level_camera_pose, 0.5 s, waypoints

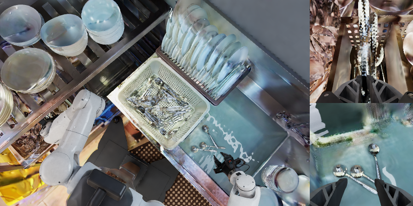R 357 1186 -45, -24 81 54, 92 0 40, 41. L -646 1260 164, -52 76 39, 64 5 77, 6. Camera 1367, 0 98 21, 100 0 0
R589796239476581554592500540041 L338815291448576539564505577006

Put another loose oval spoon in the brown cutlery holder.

R589796239476581554592500540040 L338815291448576539564505577021
